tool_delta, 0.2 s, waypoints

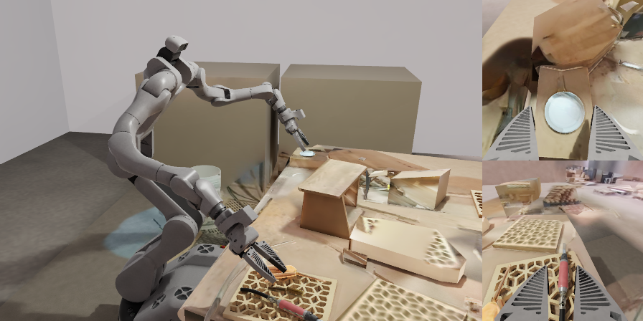R 105 738 1057, 69 54 -49, -58 0 -82, 51. L 368 755 2303, 55 82 -18, -31 0 -95, 108. Base. Camera 867, 0 34 94, 100 0 0

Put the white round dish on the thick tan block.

R500500500500500500501 L514500470500500500501 B500500500
